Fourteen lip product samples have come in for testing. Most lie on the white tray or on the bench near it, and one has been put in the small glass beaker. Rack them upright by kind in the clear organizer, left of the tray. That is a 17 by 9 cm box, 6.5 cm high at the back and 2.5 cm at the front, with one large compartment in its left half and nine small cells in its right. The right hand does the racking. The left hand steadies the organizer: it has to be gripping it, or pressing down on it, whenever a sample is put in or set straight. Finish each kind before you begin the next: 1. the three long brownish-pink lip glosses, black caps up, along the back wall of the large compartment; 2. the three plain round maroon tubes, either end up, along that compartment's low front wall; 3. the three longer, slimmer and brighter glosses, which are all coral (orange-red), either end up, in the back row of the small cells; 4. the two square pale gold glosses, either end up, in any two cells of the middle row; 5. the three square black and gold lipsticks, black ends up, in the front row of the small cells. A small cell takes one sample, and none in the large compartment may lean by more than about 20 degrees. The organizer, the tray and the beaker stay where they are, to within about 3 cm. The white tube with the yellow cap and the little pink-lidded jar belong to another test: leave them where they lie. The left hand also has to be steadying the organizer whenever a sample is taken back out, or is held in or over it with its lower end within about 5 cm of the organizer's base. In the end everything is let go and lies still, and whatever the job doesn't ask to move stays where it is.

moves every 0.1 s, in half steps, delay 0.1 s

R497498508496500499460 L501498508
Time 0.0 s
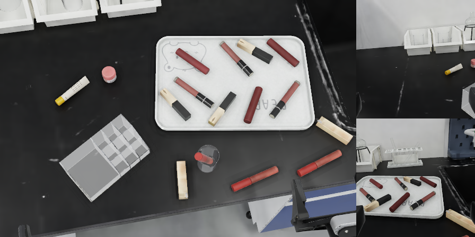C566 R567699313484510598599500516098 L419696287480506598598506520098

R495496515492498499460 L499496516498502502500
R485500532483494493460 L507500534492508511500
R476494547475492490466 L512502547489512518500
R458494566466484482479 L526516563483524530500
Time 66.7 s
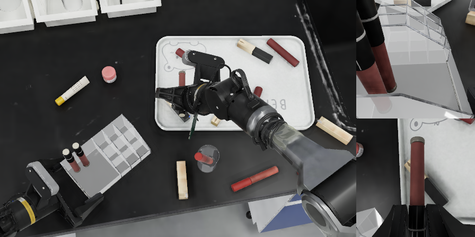C566 R499717361464585538592540498014 L449737324568541561567500425093

R422456444446538554490
R422458442443536551490
R421460440439532551490
R419460440435530548490
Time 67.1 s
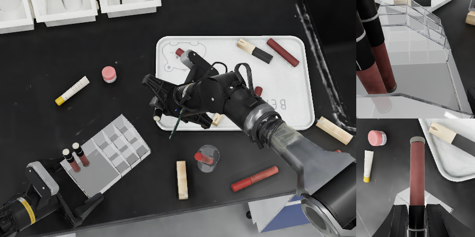C566 R488710354448582526574558465014 L449737324568541561567500425093

R419464438429526547490
R418472435426524544490
R418478431422520542490
R417480429418518539490
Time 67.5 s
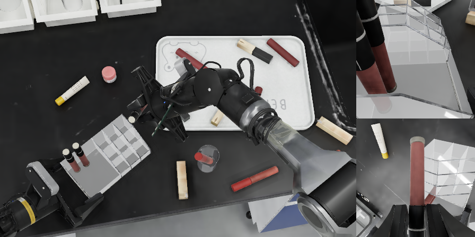C566 R476703346433573511551556435014 L449737324568541561567500425093

R415478427417514537490
R415476425415510536490
R423476428422506531490
R430476432428502529490
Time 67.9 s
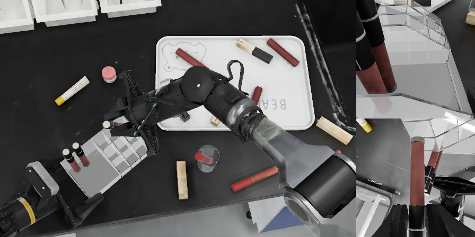C566 R465700339422562494534534412014 L449737324568541561567500425093

R443478440443498523490
R452478447454494521490
R468480458467494515490
R479482466476492512490
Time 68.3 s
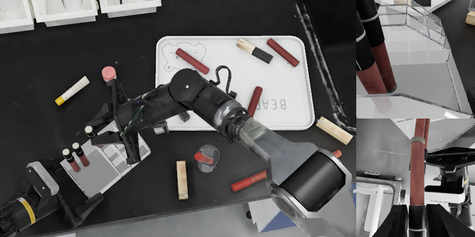C566 R457700334417553485528516405014 L449737324568541561567500425093

R487482469480492511490
R489484470482492511490
R489484470482492511490
R491484472484492510490
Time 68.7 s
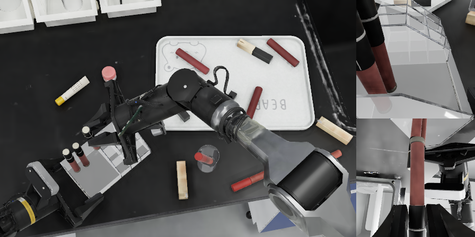C566 R456699333416552483528514405014 L449737324568541561567500425093

R492488474487494508490
R495490483491496507490
R496492489495498505490
R499498494
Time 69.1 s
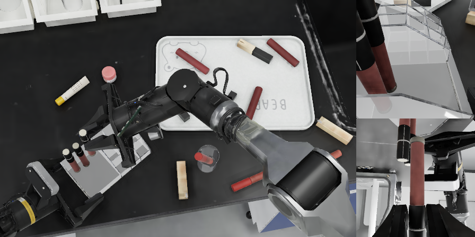C566 R455697331415547478529509405014 L449737324568541561567500425093

hold
R502504498
hold
hold
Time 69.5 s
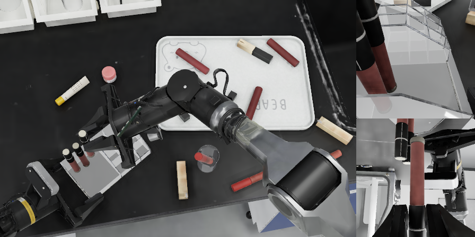C566 R455697330414547478530509405014 L449737324568541561567500425093

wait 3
R497514506498502498490
R494530511497506495490
R491546515497508493490
R489560516497510491490
R490564523499508494490
